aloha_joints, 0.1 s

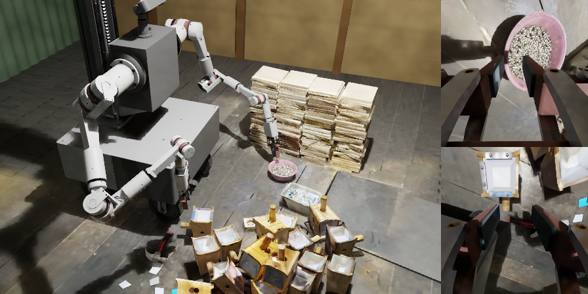R joints 134 -47 -133 -118 67 108 42, 296 -301 251, 3 10 -99, 26 -96 -9, 43. L joints -90 -61 118 -101 -29 62 -76, 514 380 88, 33 -26 -91, 67 -62 42, 25. Camera 873 -1470 1412, -28 77 -56, 94 34 0
[-1.572, -1.072, 2.059, -1.755, -0.504, 1.080, -1.330, 0.32, 2.338, -0.813, -2.318, -2.063, 1.177, 1.888, 0.726, 0.55]

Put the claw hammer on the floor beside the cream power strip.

[-1.642, -1.078, 2.073, -1.774, -0.513, 1.163, -1.360, 0.59, 2.344, -0.816, -2.319, -2.052, 1.178, 1.888, 0.720, 0.57]
